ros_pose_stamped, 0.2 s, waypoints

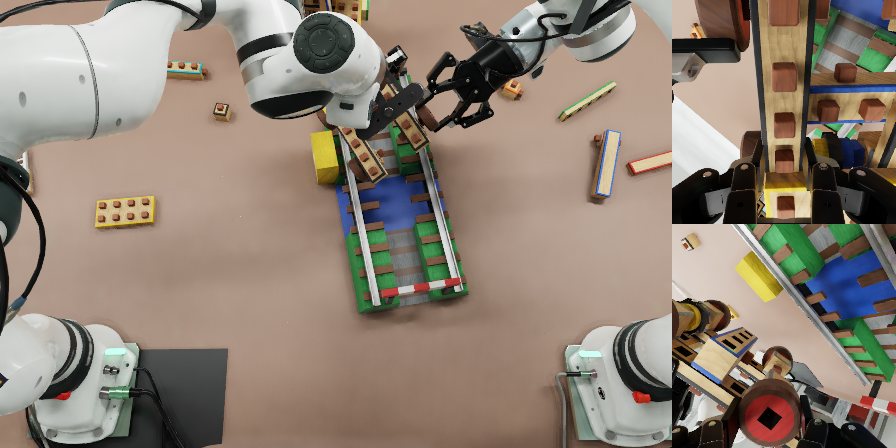R 407 -141 263, -41 76 -51, -52 -65 -55, 52. L 466 -53 277, 46 -26 -85, -42 78 -47, 32. Camera -93 19 1035, 35 1 -94, 0 -100 -1
right_pose: {position: {x: 0.4069, y: -0.1412, z: 0.2631}, orientation: {x: -0.852, y: 0.164, z: 0.314, w: 0.385}}
right_gripper: {position: 0.0519}
left_pose: {position: {x: 0.4656, y: -0.0528, z: 0.2769}, orientation: {x: -0.266, y: 0.924, z: -0.197, w: 0.192}}
left_gripper: {position: 0.0315}

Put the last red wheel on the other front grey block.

right_pose: {position: {x: 0.4010, y: -0.1343, z: 0.2592}, orientation: {x: -0.852, y: 0.162, z: 0.318, w: 0.383}}
right_gripper: {position: 0.0118}
left_pose: {position: {x: 0.4674, y: -0.0573, z: 0.2836}, orientation: {x: -0.265, y: 0.922, z: -0.204, w: 0.195}}
left_gripper: {position: 0.0004}
